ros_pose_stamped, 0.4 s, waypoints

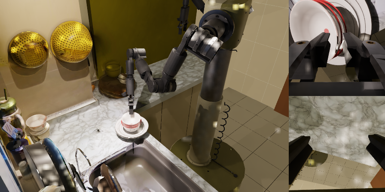R 466 -424 332, 2 0 -100, -1 -100 0, 78. L 411 411 110, -24 35 -90, 49 -76 -43, 19. Base. Head 51 50. Camera -216 1301 963, 43 -71 -56, -86 -52 0
right_pose: {position: {x: 0.4664, y: -0.4239, z: 0.3323}, orientation: {x: -1.000, y: 0.003, z: -0.010, w: 0.002}}
right_gripper: {position: 0.0776}
left_pose: {position: {x: 0.4113, y: 0.4113, z: 0.1098}, orientation: {x: -0.936, y: -0.275, z: 0.067, w: 0.208}}
left_gripper: {position: 0.0190}
base: {forward: 0.0000, left: 0.0000, turn_left: 0.000}
head: {pan: 0.896, tilt: 0.879}

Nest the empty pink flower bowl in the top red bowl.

right_pose: {position: {x: 0.4666, y: -0.4239, z: 0.3322}, orientation: {x: -1.000, y: 0.003, z: -0.010, w: 0.002}}
left_pose: {position: {x: 0.4199, y: 0.4007, z: 0.1460}, orientation: {x: -0.936, y: -0.276, z: 0.065, w: 0.209}}
left_gripper: {position: 0.0206}
base: {forward: -0.0003, left: 0.0000, turn_left: 0.000}
head: {pan: 0.893, tilt: 0.879}
